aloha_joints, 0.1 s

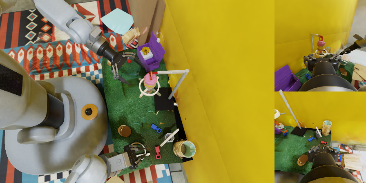R joints 4 14 -74 123 100 -13 43, 454 -264 102, 62 7 -78, 13 -99 1, 20. L joints 40 -26 21 -124 -59 12 -6, 480 39 243, 66 -69 -31, -72 -69 -1, 99. Camera 422 -247 848, 7 34 -94, 98 -19 0
[0.695, -0.459, 0.371, -2.158, -1.023, 0.215, -0.099, 0.98, 0.065, 0.250, -1.295, 2.154, 1.737, -0.229, 0.755, 0.20]

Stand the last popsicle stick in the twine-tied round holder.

[0.695, -0.459, 0.371, -2.158, -1.023, 0.215, -0.099, 1.00, -0.018, 0.235, -1.345, 2.217, 1.737, -0.085, 0.872, 0.20]
